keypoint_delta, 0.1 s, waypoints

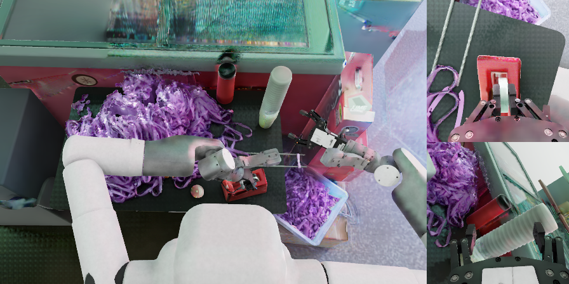R 259 829 437, -82 11 56, 28 -77 57, 69. L 148 1010 340, 51 85 15, 28 1 -96, 9. Camera 1106, 2 91 42, 100 -2 0

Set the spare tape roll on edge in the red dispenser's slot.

R499499500500504498502497503 L500508500498500508503500491
